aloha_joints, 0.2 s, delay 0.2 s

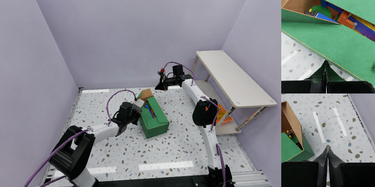R joints 10 148 144 -40 -55 -38, 583 -85 151, 27 88 -40, 95 -30 -2, 0. L joints -31 96 50 15 8 5, 375 53 101, 65 -57 -50, -65 -76 0, 0. Camera -89 68 812, 68 -4 -73, -6 -100 0
[-0.549, 1.673, 0.873, 0.267, 0.142, 0.087, 0.00, 0.168, 2.587, 2.515, -0.699, -0.968, -0.665, 0.00]

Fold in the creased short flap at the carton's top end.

[-0.549, 1.673, 0.873, 0.267, 0.142, 0.087, 0.00, 0.179, 2.589, 2.532, -0.700, -0.952, -0.647, 0.00]
